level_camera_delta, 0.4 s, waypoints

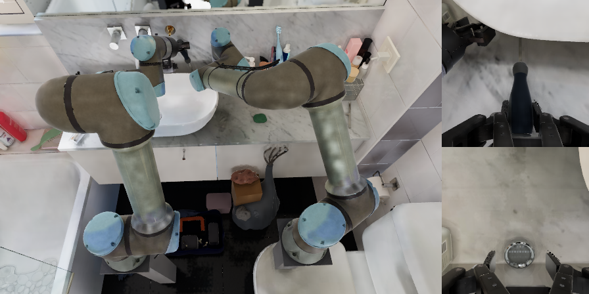R -10 933 935, -1 97 23, -100 0 -3, 70. L -172 729 931, 25 59 76, -96 24 13, 33. Camera 959, -1 85 52, 100 1 0

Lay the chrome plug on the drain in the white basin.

R500528512500500500499 L500500500500500500467
